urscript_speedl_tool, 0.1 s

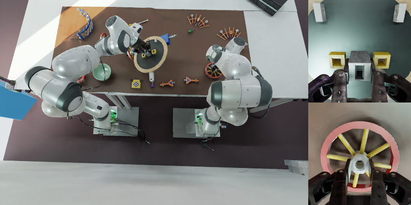R 465 1109 554, -2 100 0, -93 -2 -36, 32. L -47 957 607, 49 87 4, 87 -49 5, 33. Camera 1142, 0 97 25, 100 0 0

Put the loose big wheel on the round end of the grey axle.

speedl(in_tool([-0.071, 0.036, -0.031, 0.03, -0.38, -0.58]), a=5) # right
rq_move(255) # right
speedl(in_tool([0.000, 0.000, 0.000, 0.00, 0.00, 0.00]), a=5) # left
rq_move(255) # left
